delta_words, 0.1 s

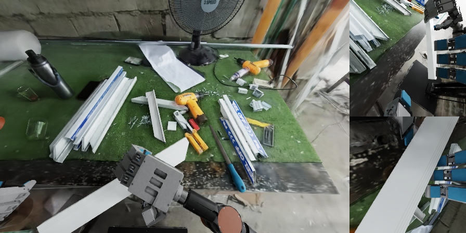R -125 502 106, -15 90 40, 47 42 -77, 49, tips -102 -54 143, -117 -137 144, -80 -139 137, -43 -135 124. L -505 433 61, 28 93 23, 92 -20 -34, 79, tips -102 54 141, -121 149 144, -94 167 143, -61 173 139. Camera 582, -2 81 59, 100 2 0

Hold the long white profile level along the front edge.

R left 12 up 11 away 5 tipaway 2 ccw 7 tipright 4 close 14t500500500i500500500m500500500r500500500 L right 56 down 6 near 23 tipaway 3 cw 4 tipleft 3 open 3t500501500i500500500m500500500r500500500
